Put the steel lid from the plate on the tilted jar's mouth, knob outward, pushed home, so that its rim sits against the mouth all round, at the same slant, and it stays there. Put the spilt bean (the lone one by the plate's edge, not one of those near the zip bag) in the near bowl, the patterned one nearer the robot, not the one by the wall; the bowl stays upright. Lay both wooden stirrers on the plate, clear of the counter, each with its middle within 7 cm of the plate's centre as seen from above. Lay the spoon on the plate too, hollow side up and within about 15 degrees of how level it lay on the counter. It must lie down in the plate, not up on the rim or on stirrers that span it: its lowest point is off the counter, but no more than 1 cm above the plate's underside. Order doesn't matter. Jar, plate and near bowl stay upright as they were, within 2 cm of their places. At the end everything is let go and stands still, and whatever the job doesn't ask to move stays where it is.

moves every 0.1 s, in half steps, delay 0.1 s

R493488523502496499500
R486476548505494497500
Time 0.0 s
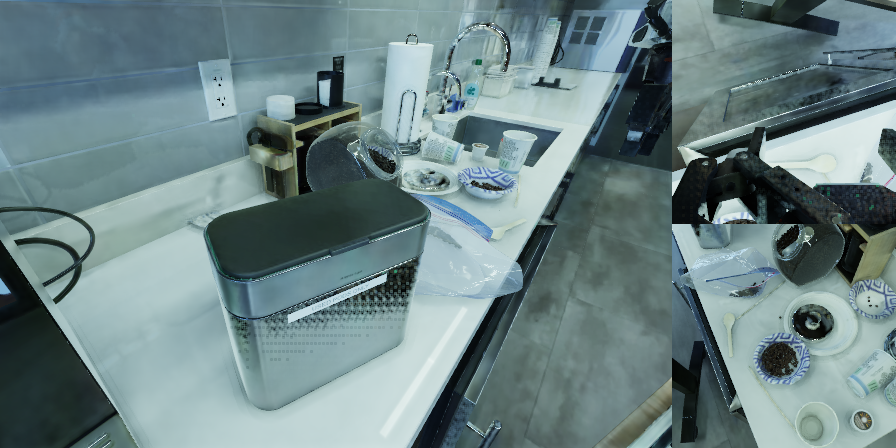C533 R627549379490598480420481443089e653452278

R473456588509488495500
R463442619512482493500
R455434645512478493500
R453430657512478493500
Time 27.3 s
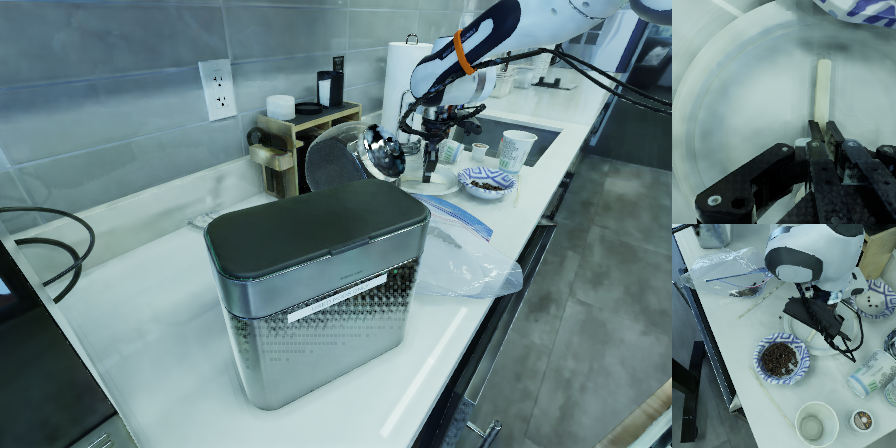C533 R567598460500600500483500402010e604485356

R502500499500500500519
R502500499500500500518
R502500499500500500509
hold
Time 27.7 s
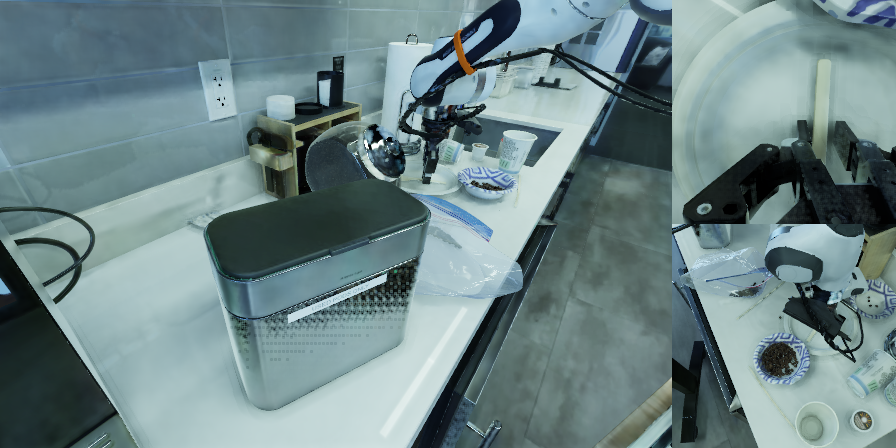C533 R567598460500600500483500402028e604485356

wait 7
R502472499
R502446499
R500408493500508500500
R499378482498516501500
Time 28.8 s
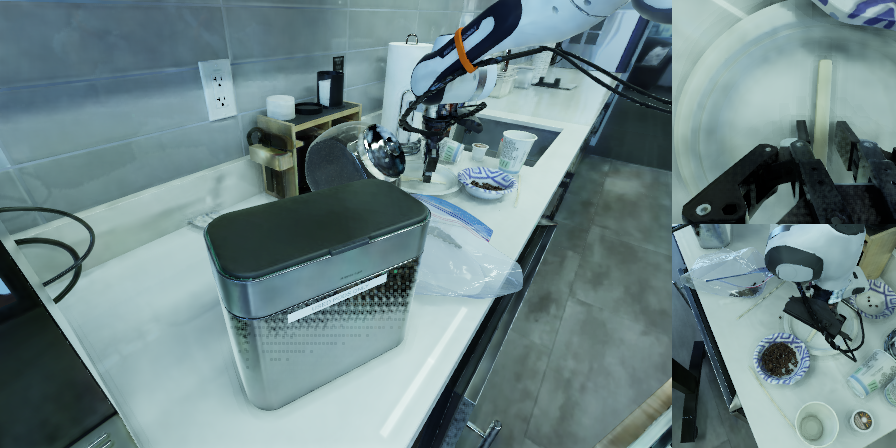C533 R567596460500600500482501402028e604483355

R501396458498540501500
R505426437497560499500
R508464414497576499500
R509490400497584499500
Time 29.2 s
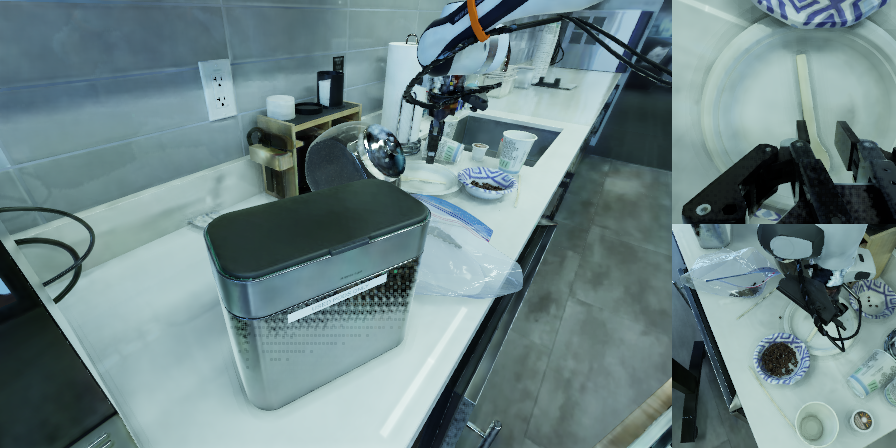C533 R567582458500600501462500408028e606477350

R510502390498588501500
R511504387501590502500
R511506385502588503500
R510506383502584503500
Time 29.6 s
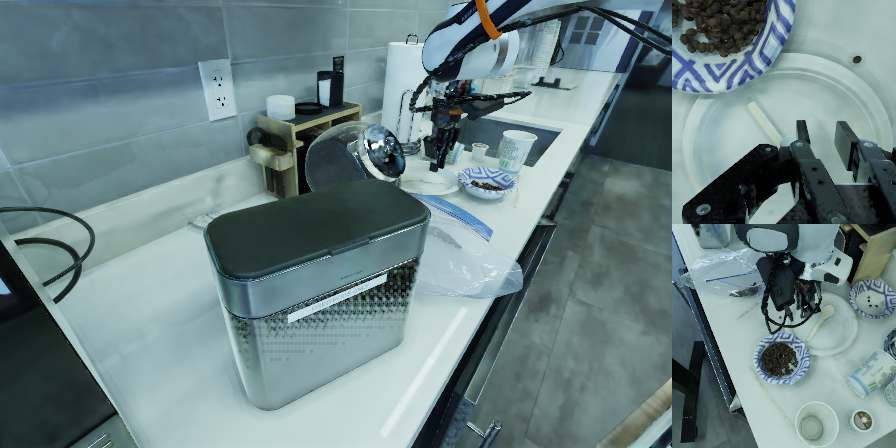C533 R569583445502600499425501433028e606470343

R510504394500570504500
R509502409500558504500
R508496438503538505500
R505492460503520505500
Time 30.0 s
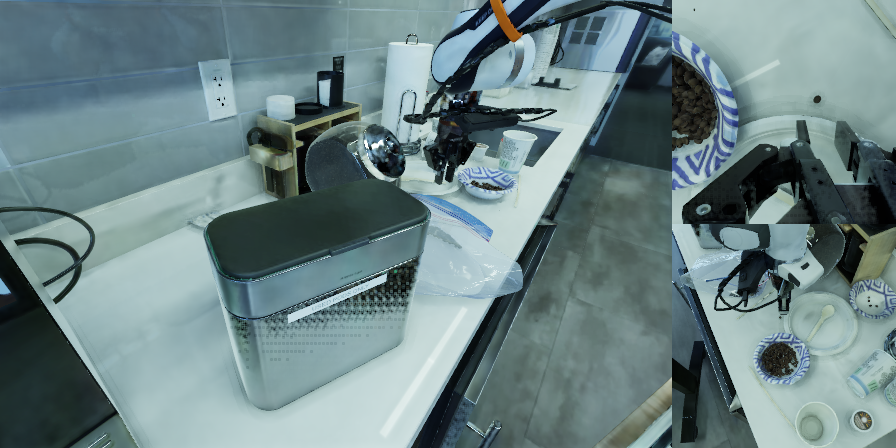C533 R570586432502600498407501463028e608464335

R505490476502510503500
R503490485
R500490488
R498490489
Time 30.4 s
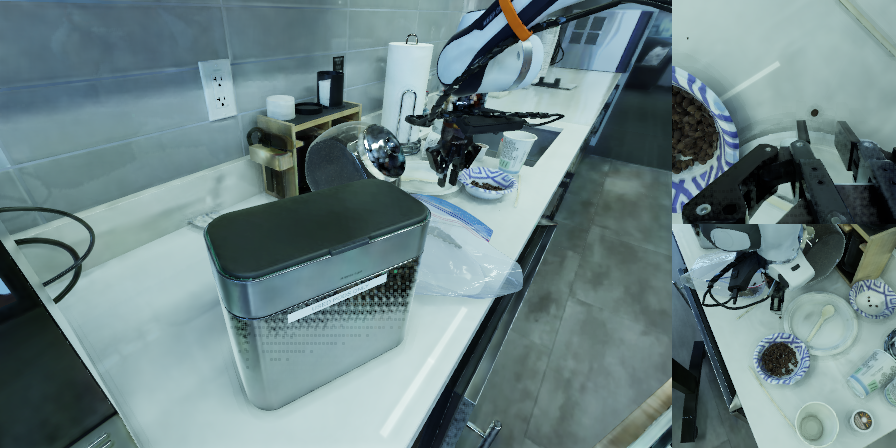C533 R570586429501600499405501469028e609462333

R497492490
R498492492
R500496496
hold
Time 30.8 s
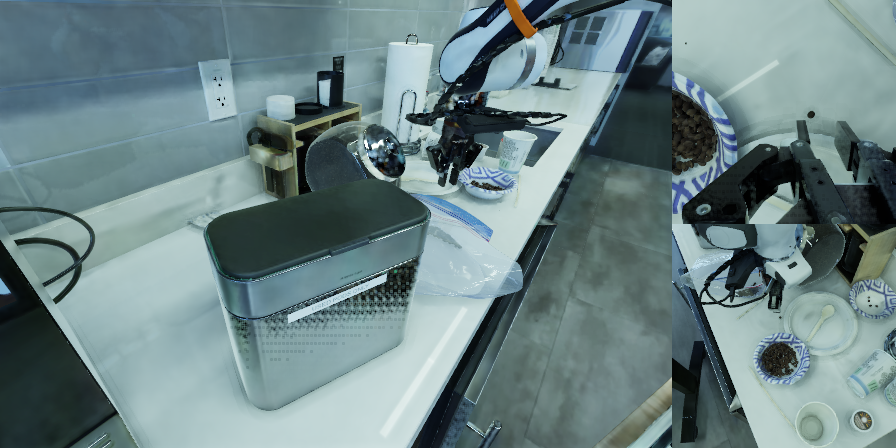C533 R570585428500600499405500470028e610461332

hold
hold
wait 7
R498522504500510500500
R495544503500520500500
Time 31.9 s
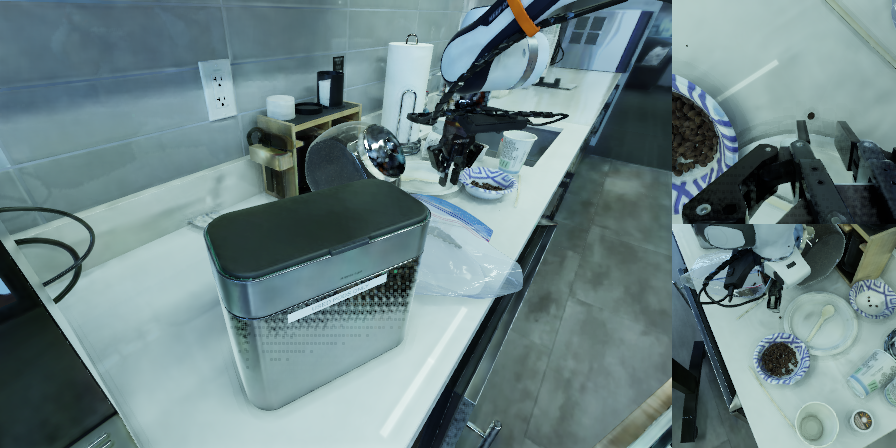C533 R570585428500600499405500470028e610461332

R495562503500518500500
R494576501500512500500
R494568501500506500500
R494556501
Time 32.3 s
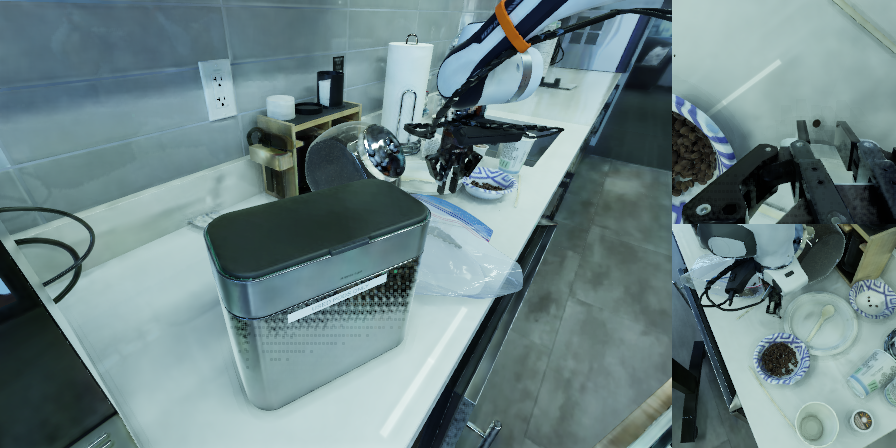C533 R571592428501600500403501476028e607463334

R494540501
R494528501
R494518501
R494514501
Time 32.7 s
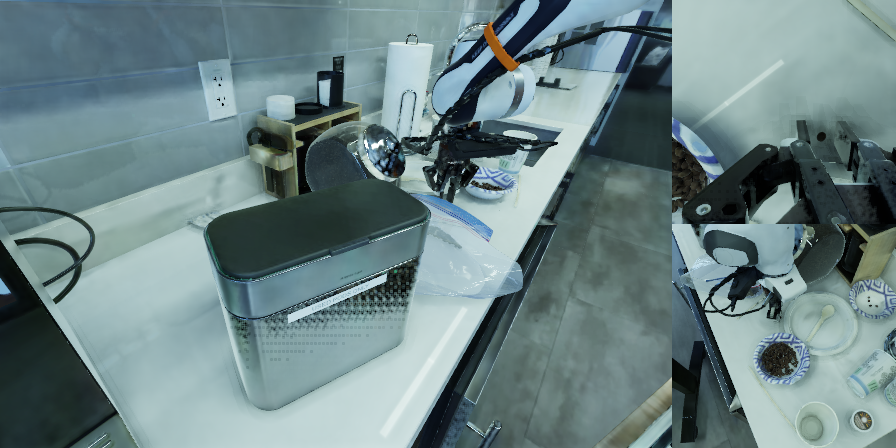C533 R571597428502600501403502477028e605466336

R494514501
R494514501
R494516501
R494516501
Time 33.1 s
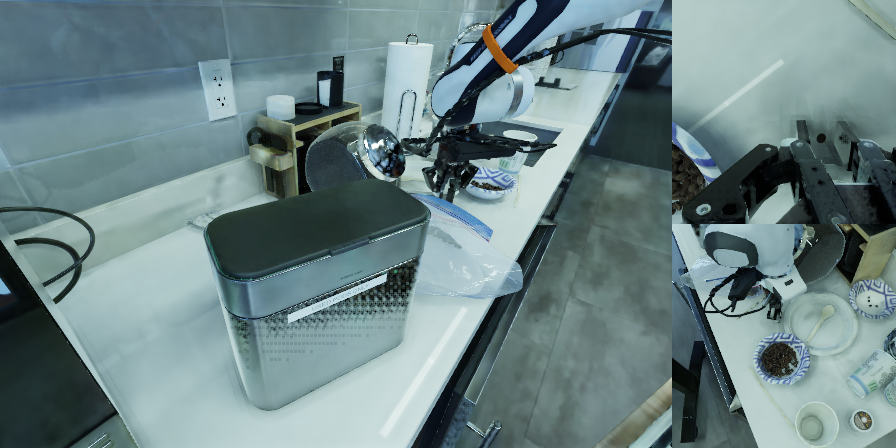C533 R570598428502600501403502477028e604466336

R496514500
R497512502
R497510502
R497508502
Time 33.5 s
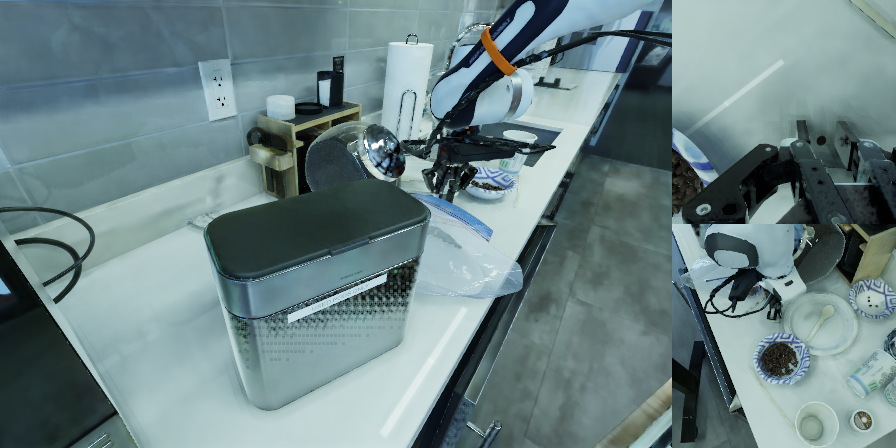C533 R570599428502600501403502477028e604466336

R497508502
R497508502
R497508502
R498508501
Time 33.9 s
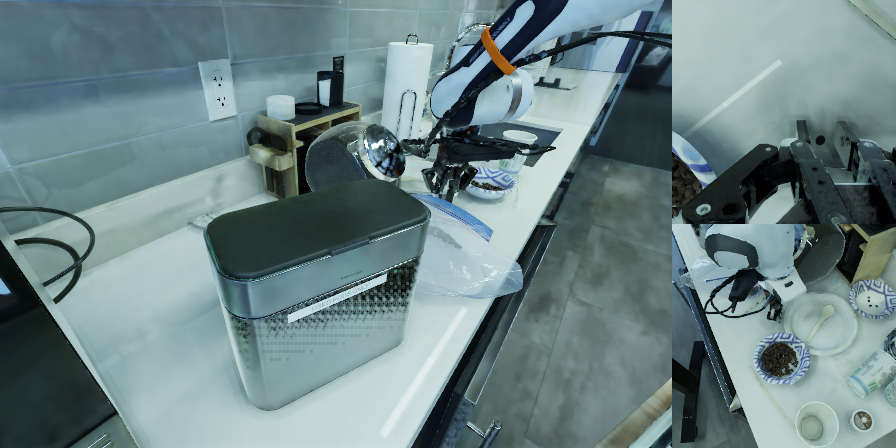C533 R570599428501600500402501479028e604466336

R498508501
R500506500
R500506500
R500506500
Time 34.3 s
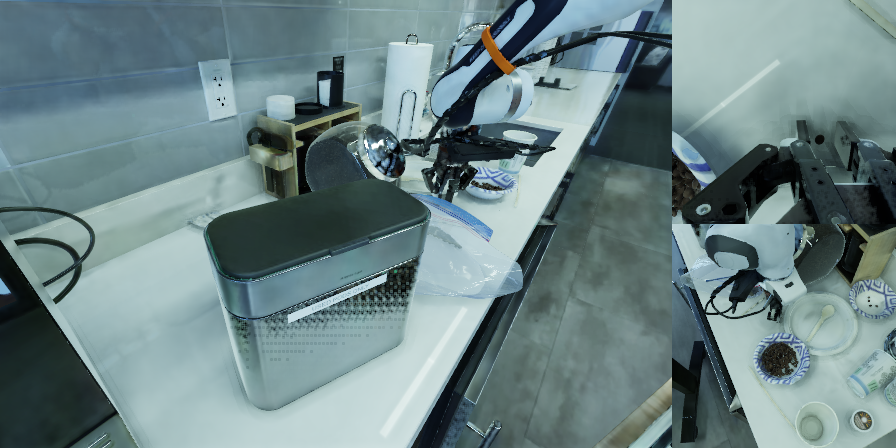C533 R570599428500600500402500478028e604466337

R500506500
R500506500
R500506500
R500506500500500500473
R500506500500500500473
R502506499499500498475
R504508500499500498484
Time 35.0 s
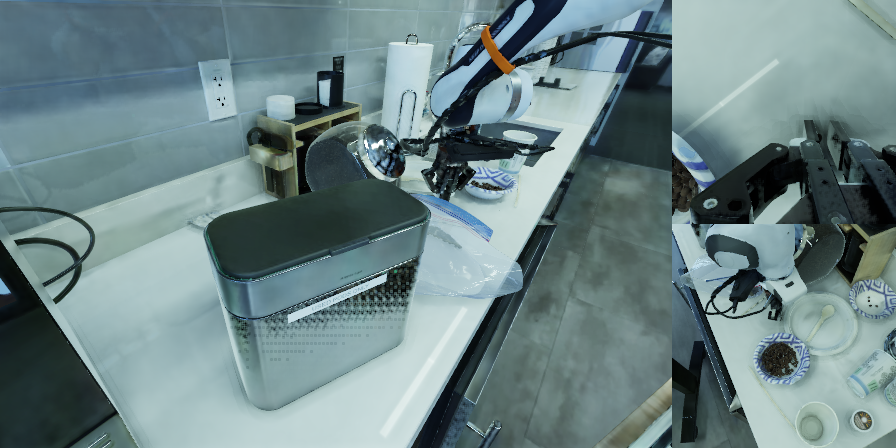C533 R569599428500600500402500478012e604466337

R502508499499500498493
R501508497499500498495
R501508497499500498495
R501508497499500498495
R501508497
R501508497
R501508497
R501508497
R501478497
R501448497
R510408501
R519368505
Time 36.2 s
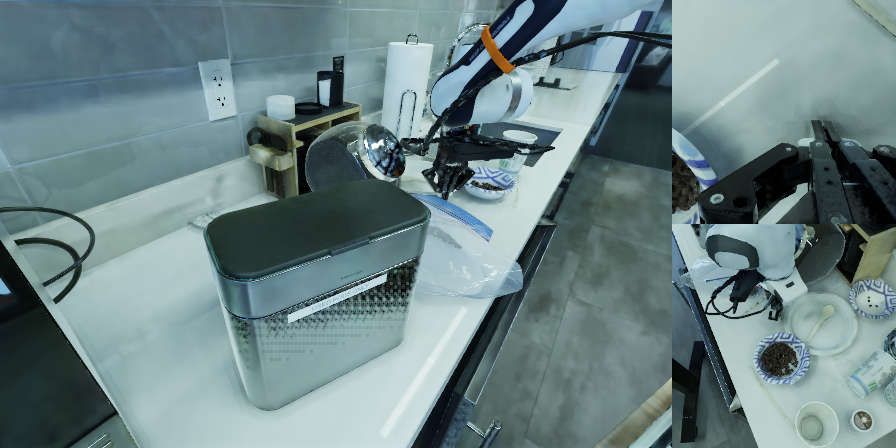C533 R569598429500600500402500478005e605466337

R568370525
R612390541
R650428554
R668456562
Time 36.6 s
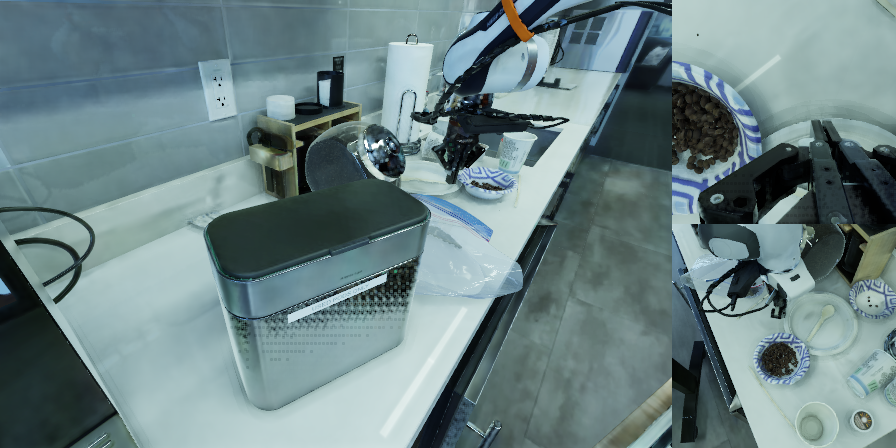C533 R577585435499600501402499478005e610463335

R651486556
R626506549
R576532532
R537554520
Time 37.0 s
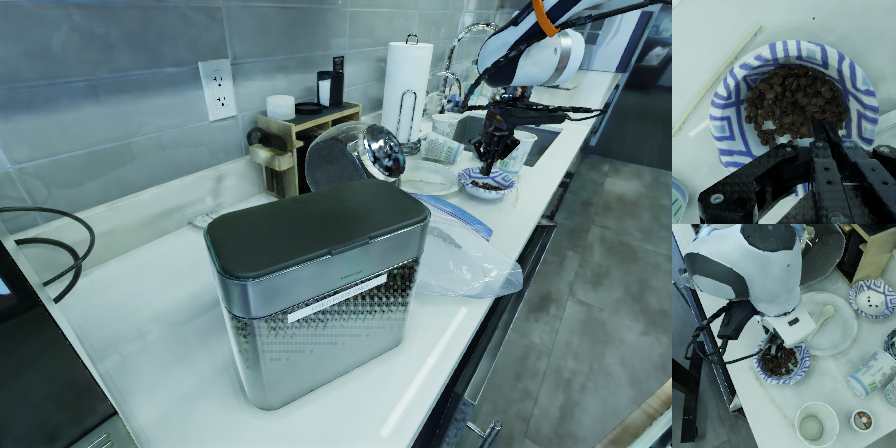C533 R601585443500600500402500479005e615463339

R510550513
R497540511
R494514510
R497496511
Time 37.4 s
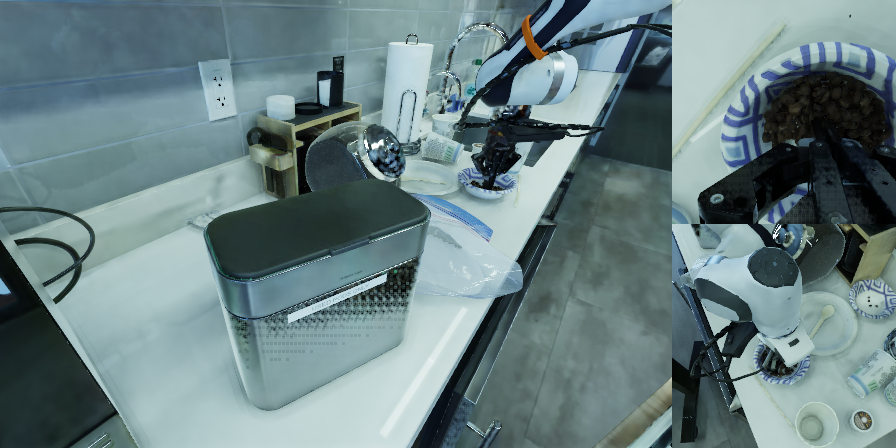C533 R604595445501600499402501478006e614467344

R500496507
R501496506
R501496506
R500496504
R502496503
R502496503
R501496502
R501496502
